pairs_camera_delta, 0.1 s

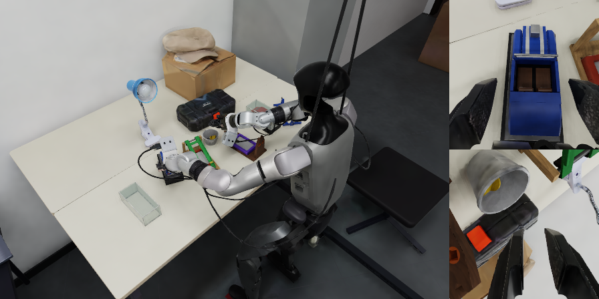R -45 -98 1321, -73 7 68, -69 -13 -72, 21. L -202 44 1236, -25 -3 97, 94 -25 24, 73. Camera 961, 0 -71 -71

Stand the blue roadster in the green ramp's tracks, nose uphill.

R: position x=+0 y=+0 z=+0 grip=-1 | L: position x=-1 y=+0 z=+10 rotation rx=-0.4 ry=+0.4 rz=+0.7 grip=-1
